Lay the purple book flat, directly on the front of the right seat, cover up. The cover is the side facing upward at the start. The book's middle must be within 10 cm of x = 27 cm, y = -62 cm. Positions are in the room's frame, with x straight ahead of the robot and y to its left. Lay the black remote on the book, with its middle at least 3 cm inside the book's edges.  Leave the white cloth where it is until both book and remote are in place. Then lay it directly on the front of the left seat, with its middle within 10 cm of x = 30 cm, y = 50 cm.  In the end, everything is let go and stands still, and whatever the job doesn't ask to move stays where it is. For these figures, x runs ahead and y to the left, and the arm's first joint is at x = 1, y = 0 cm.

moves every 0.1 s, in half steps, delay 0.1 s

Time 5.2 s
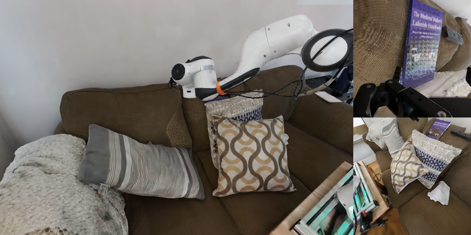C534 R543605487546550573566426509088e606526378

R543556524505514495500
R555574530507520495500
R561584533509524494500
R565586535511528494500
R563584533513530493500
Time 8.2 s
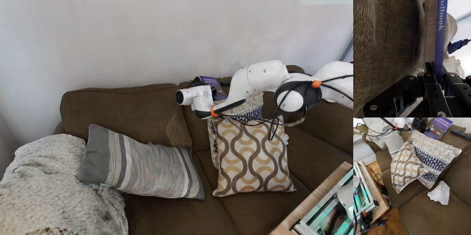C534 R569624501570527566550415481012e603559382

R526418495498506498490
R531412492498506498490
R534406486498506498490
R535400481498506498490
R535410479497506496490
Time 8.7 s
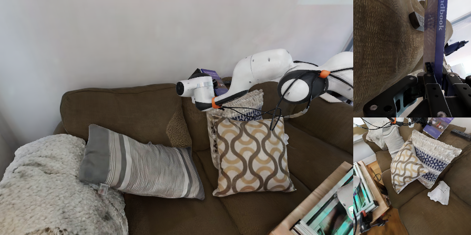C534 R569612503570527566550416480012e604550382

R534420477497506496490
R534446477495506497490
R532466478497506496490
R533480480497506496490
R529486480498506498490
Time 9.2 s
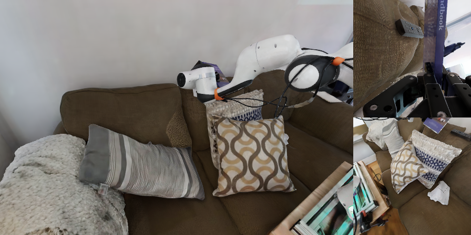C534 R570602502570527566550416481012e605540382

R527486483498506498490
R526484485498506500490
R524484485498506500490
R519494484
R514504485
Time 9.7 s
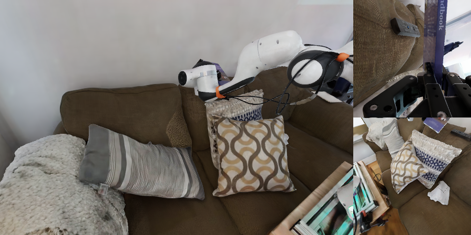C534 R572599502571527565549415481012e605537382

R506512487
R500514492
R497510496
R496504501
R496500503
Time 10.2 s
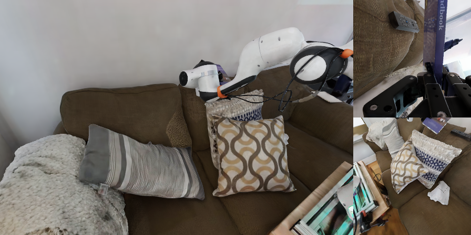C534 R574601500572527564549415481012e606534382

R497498505
R499498504
R499498504
R499498504
R497498505
R497498505
R497500505
R498502502
R498504502
R498504502
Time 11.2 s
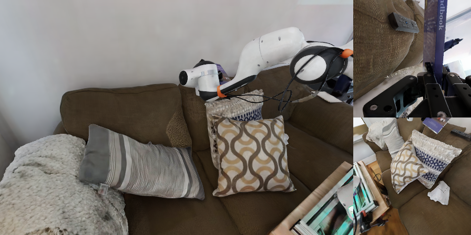C534 R574600500572527564549415480012e606533382

R498504502
R516492497498502498490
R533482490
R561462480491504498490
R586444470487504496490
R619424453483504497490
R643414439479504496490
R665422426475504497490
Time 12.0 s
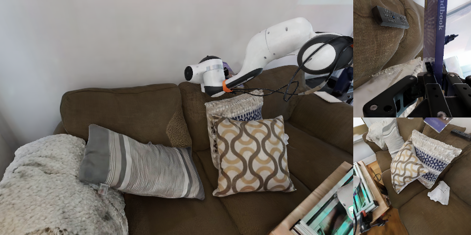C534 R584593500575527560547414480012e611525382

R678434420473502499490
R688462416473500499490
R694482415474498501490
R696508415476498500490
R694522417478498500490
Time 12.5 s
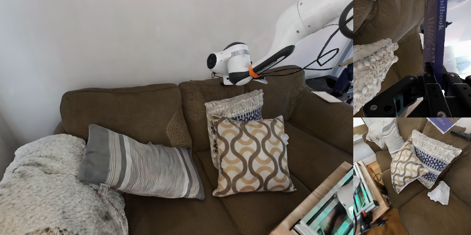C534 R614583492580531552543411487012e626501377

R692532419480498502490
R687534424482498501490
R684534429484496503490
R682534429486496503490
R680534430486498503490
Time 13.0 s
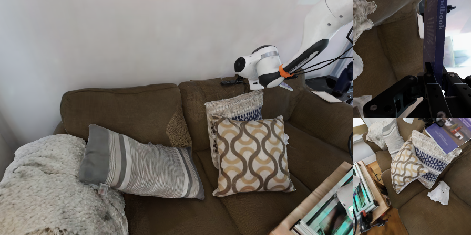C534 R649589483582535545541409496012e639489372

R678534428489498504490
R674534429489498504490
R672536429489498506490
R670536430487500507490
R668538428487500507490
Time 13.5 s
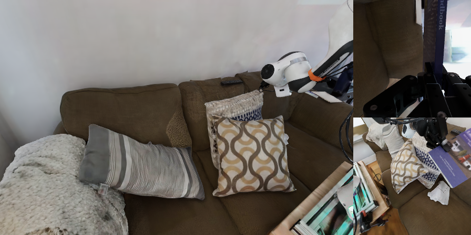C534 R683595475584536540539408502012e650485369

R664544429487502507490
R660550429489502506490
R654564432489502506490
R649578436489502508490
R639600439489502508490
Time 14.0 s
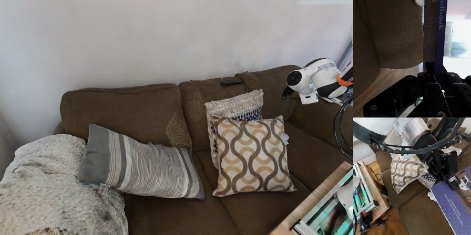C534 R715602467586538534538408508012e659484371

R632618443491502506490
R618638447491502506490
R608650457493502505490
R595666466495500507490
R586674472495500507490
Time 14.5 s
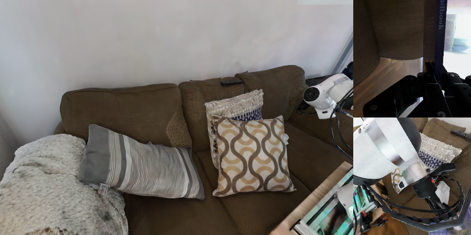C534 R740621457587540531538408513012e665494382

R573684476497500507490
R561690478497502507490
R547696481499502506490
R537700483499500506490
R534696484499500506490
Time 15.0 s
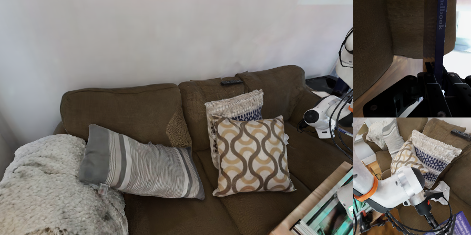C534 R752652453587541529538409515012e670517399

R535690481
R534666484
R532644486
R528610489
R524584489
